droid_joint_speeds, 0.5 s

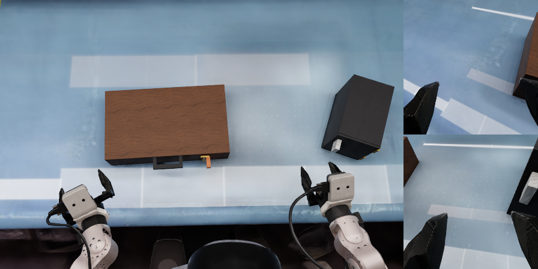R joints 30 -63 -5 -35 62 9 -10, 250 -224 99, 89 16 -43, 16 -99 -3, 60. L joints 36 55 5 -44 -65 5 52, 220 296 96, 78 41 -47, 46 -89 1, 83. Camera 98 33 940, 27 0 -96, 0 -100 0

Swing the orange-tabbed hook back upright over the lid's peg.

[0.06, -0.01, -0.11, 0.03, 0.09, 0.00, -0.02, 0.28, 0.00, 0.00, 0.00, 0.00, 0.00, 0.00, 0.00, 0.00]
